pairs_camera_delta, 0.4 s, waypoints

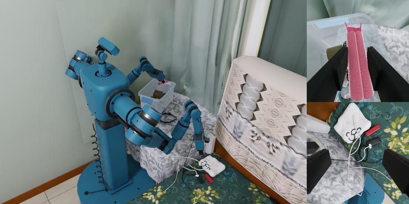R 286 276 1625, 21 72 66, -10 69 -72, 72. L 69 -168 2173, 48 46 75, 69 33 -64, 25. Camera 1314, 0 -83 -56

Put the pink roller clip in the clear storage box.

R: rotation rx=+0.1 ry=+0.0 rz=+0.0 | L: position x=+0 y=+51 z=+33 rotation rx=-0.4 ry=-0.4 rz=-0.2 grip=-25
